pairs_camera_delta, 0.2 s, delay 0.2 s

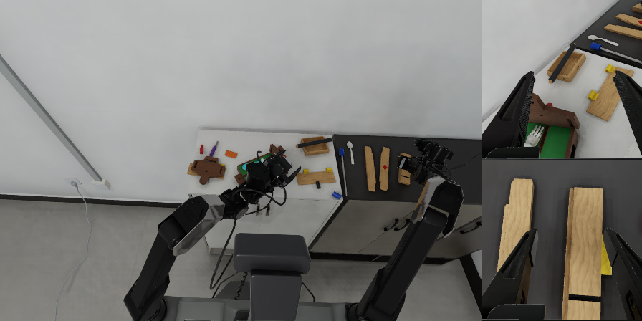R 653 -2 1062, 20 -27 94, 96 26 -13, 59. L 161 1 874, 71 -51 49, 65 75 -15, 69. Camera 927, 0 -56 -83

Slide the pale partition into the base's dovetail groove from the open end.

R: position x=+17 y=+3 z=+2 rotation rx=-0.8 ry=+1.8 rz=+2.7 grip=+1 | L: rotation rx=-0.1 ry=-0.1 rz=+0.1 grip=+1
